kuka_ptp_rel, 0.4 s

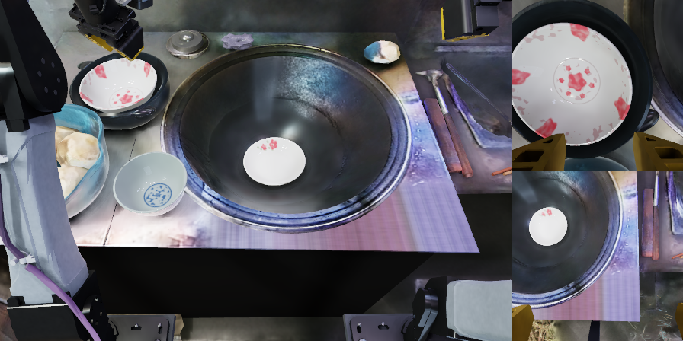R joints -12 76 98 -84 -6 -10, 272 -270 327, 49 1 -87, 0 -100 -1, 93. L joints 3 128 128 -77 0 31, 477 255 164, 21 1 -98, -46 -88 -11, 40. Camera -64 0 544, 57 1 -82, 0 -100 -1

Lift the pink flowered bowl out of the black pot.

L: PTP_REL {A1 -1.23, A2 1.88, A3 -1.68, A4 0.14, A5 0.07, A6 -0.56}
L: GRIP(29.3)
